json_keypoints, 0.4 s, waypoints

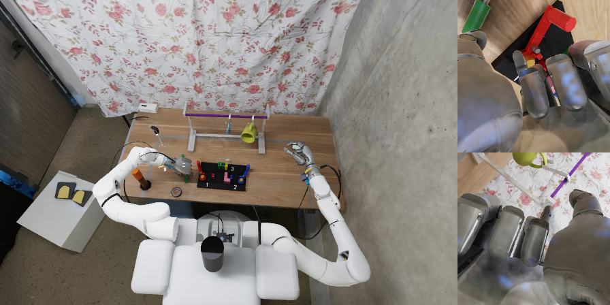R 488 -316 348, 42 86 -29, -82 49 30, 28, tips -62 -142 236, -58 -178 236, -29 -143 139, -8 -144 135, 11 -149 126. L 434 241 83, 31 3 -95, 21 -98 4, 39, tips -67 143 221, -66 192 223, -33 154 124, -12 156 120, 8 162 113. Camera -193 -43 1420, 51 2 -86, 5 -100 0
{"right": {"points": [437.5, -419.4, 382.5, 507.1, -327.8, 340.9, 468.0, -304.1, 355.2], "thumb": [-61.9, -141.9, 236.1], "index": [-57.7, -178.0, 236.3], "middle": [-28.9, -142.6, 139.0], "ring": [-8.2, -143.6, 134.6], "little": [11.4, -148.9, 126.0]}, "left": {"points": [396.5, 236.6, 196.9, 440.2, 211.9, 84.0, 427.8, 269.2, 81.9], "thumb": [-67.1, 142.6, 221.4], "index": [-65.8, 192.0, 222.8], "middle": [-33.0, 153.5, 123.6], "ring": [-11.8, 156.0, 119.8], "little": [8.1, 161.5, 112.5]}}

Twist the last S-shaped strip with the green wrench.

{"right": {"points": [437.5, -419.5, 382.3, 507.9, -328.3, 340.3, 467.1, -303.6, 355.3], "thumb": [-61.6, -142.4, 235.9], "index": [-57.7, -177.9, 236.3], "ring": [-8.3, -143.8, 134.5]}, "left": {"points": [415.3, 251.7, 170.9, 443.6, 227.1, 52.8, 427.5, 286.9, 52.7], "thumb": [-66.7, 143.5, 221.3], "index": [-65.7, 191.8, 222.7], "ring": [-11.8, 155.9, 119.8]}}
